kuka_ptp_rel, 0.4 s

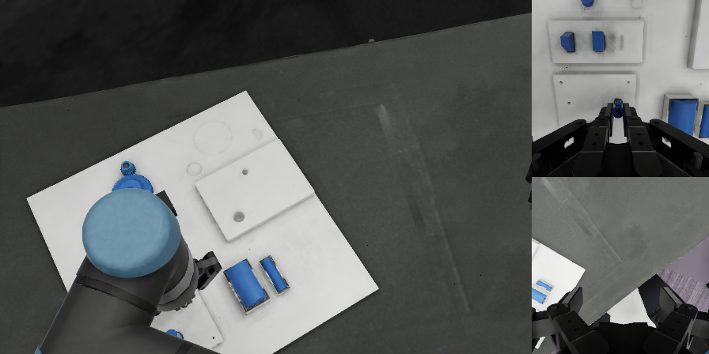R joints -204 -118 116 -89 -91 17, 325 -254 320, 1 -2 -100, -66 -75 0, 85. L joints -214 -85 133 -138 -90 -50, 406 140 60, 1 0 -100, 28 -96 0, 11. Camera 239 64 777, 39 -10 -91, -24 -97 0

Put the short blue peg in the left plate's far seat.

L: PTP_REL {A1 -0.03, A2 0.54, A3 0.27, A4 -0.81, A5 0.00, A6 -0.03}
L: GRIP(0.3)
